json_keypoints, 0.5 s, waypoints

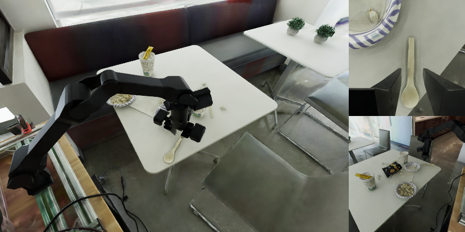R 457 -156 68, 9 4 -100, 36 -93 0, 27. Camera 173 -423 622, 46 48 -75, 75 -66 3
{"arm": {"points": [446.6, -160.2, 187.2, 448.4, -133.8, 67.8, 465.5, -177.8, 67.7]}}

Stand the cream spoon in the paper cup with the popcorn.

{"arm": {"points": [451.7, -160.1, 131.2, 454.4, -133.5, 11.8, 470.8, -177.4, 11.6]}}
